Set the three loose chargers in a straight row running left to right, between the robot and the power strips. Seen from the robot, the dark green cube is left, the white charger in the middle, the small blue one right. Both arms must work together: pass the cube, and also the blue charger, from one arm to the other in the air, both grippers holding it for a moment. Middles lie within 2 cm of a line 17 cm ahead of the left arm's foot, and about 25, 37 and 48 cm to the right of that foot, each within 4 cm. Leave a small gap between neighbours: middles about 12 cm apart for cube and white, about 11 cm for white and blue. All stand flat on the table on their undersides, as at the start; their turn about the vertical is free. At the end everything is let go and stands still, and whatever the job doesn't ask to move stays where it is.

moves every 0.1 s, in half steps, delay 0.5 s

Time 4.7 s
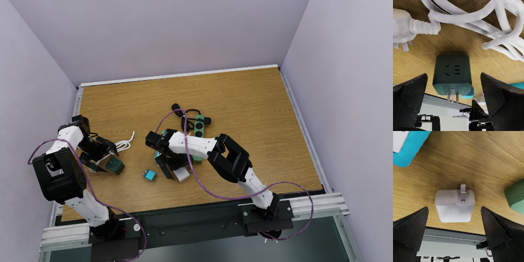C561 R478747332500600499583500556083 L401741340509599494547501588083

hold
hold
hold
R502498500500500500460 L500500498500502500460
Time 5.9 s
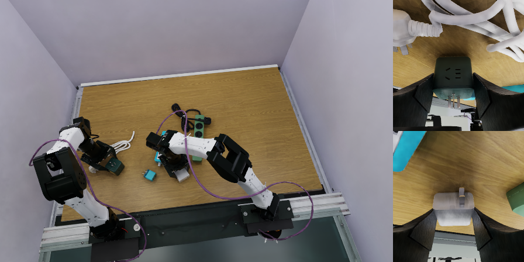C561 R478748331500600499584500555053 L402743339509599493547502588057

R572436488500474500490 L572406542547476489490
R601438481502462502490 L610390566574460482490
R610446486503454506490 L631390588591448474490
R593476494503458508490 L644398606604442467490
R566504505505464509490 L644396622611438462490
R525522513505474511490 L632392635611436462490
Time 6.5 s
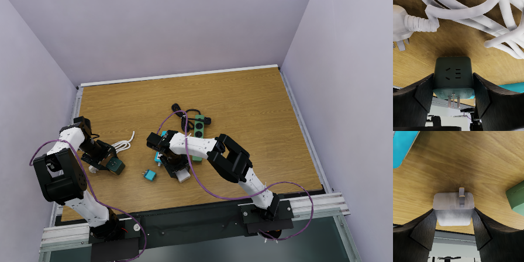C561 R481748330501600498583500556053 L404740340510599497547498588058

R502530516505482509490 L616380641611436462490
R488516519507488511490 L580382631596440466490
R486508521507494511490 L548384616584446469490
R492504515503494506490 L512392592563456475490
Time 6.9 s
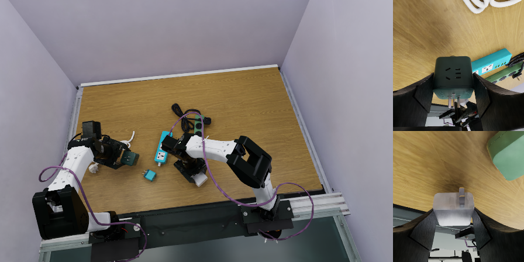C561 R498743325504600497572499569053 L424729345514593535531463587058

R497500514504496504490 L494410572546468481490
R497498512 L489430551534478486490
R499496512 L494444538525486489490
R501496510 L497452530521488490490
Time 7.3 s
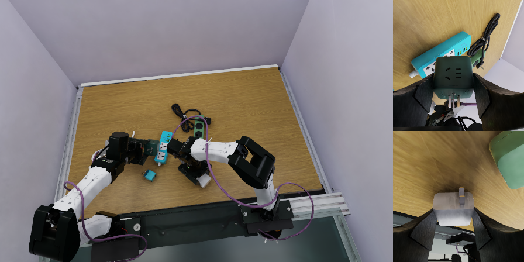C561 R501748325502600498567500574053 L445724355514572568512430571058

R499496510 L497454528519490492490
R499496510 L499460524517492492490
R499496510 L502466518515496494490
R499496508 L505472513511498495490
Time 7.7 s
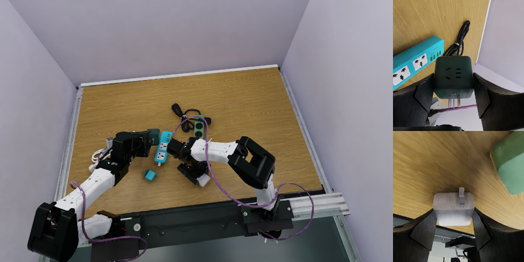C561 R500748325501600498566501575053 L446718363508559580499420560058

R499496508 L503482508506500499490
R499496508 L504488504
R499496508 L502492502
R497498508 L502492502
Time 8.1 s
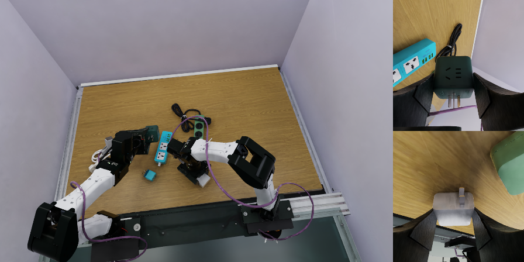C561 R500748325501600498566501575053 L445715365506556583495417556058

R497498506 L502492502
R498498502 L502492502
R498496502 L502494502
L502496500
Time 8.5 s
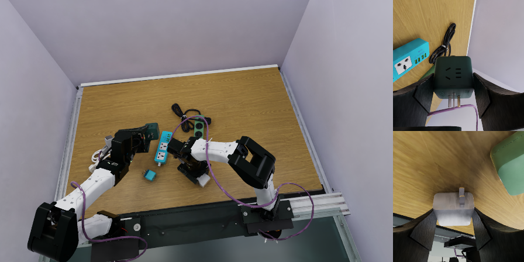C561 R500748325500600498565502576053 L445713366506553585493416553058

hold
hold
hold
hold
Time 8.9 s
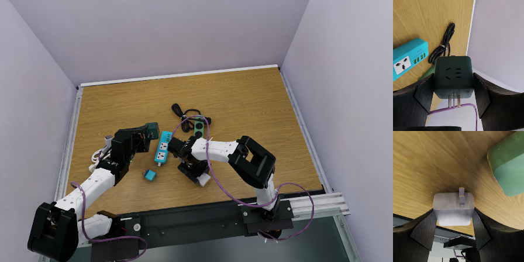C561 R500748326500600498565502576053 L445712366506552585493415553058

hold
hold
hold
hold
